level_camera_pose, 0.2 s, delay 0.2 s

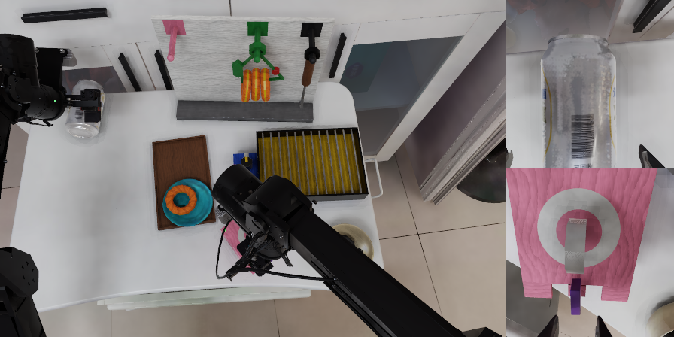R 32 678 119, 3 100 -4, 79 0 61, 25. L -359 677 402, 1 90 43, 100 0 -1, 86. Camera 761, 0 93 38, 100 0 0
R508670280503600496579500561025 L410669351501590543600500499086

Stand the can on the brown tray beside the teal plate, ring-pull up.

R508670280503600496579500561026 L410675353500590543600500502087
